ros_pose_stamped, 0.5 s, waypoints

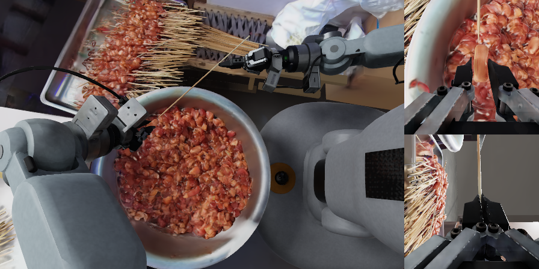R 329 -266 447, 98 18 1, 0 0 100, 2. L 489 -86 451, -31 -36 -88, -76 65 0, 16. Camera 350 40 1076, 2 -18 -98, -99 -10 0
right_pose: {position: {x: 0.3286, y: -0.2657, z: 0.4471}, orientation: {x: 0.451, y: 0.542, z: 0.546, w: 0.452}}
right_gripper: {position: 0.0017}
left_pose: {position: {x: 0.4893, y: -0.0864, z: 0.4506}, orientation: {x: 0.405, y: -0.881, z: 0.102, w: 0.223}}
left_gripper: {position: 0.0163}

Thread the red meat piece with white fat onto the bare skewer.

right_pose: {position: {x: 0.3287, y: -0.2656, z: 0.4470}, orientation: {x: 0.451, y: 0.543, z: 0.546, w: 0.452}}
right_gripper: {position: 0.0000}
left_pose: {position: {x: 0.4787, y: -0.1004, z: 0.4521}, orientation: {x: 0.405, y: -0.881, z: 0.103, w: 0.221}}
left_gripper: {position: 0.0134}
